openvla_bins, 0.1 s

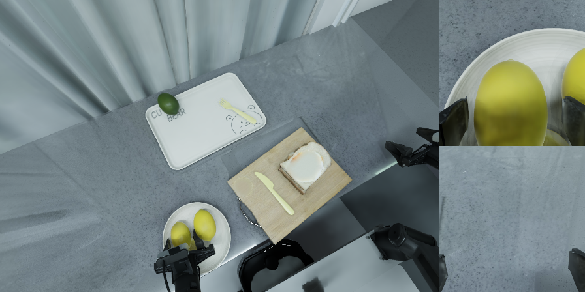R 517 -21 659, -31 -51 80, 93 -36 13, 99. L -104 262 668, -22 -40 89, 95 -30 10, 69. Camera 763, 0 -35 -94

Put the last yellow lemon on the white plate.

128 128 128 128 128 128 255 130 130 120 128 128 128 176
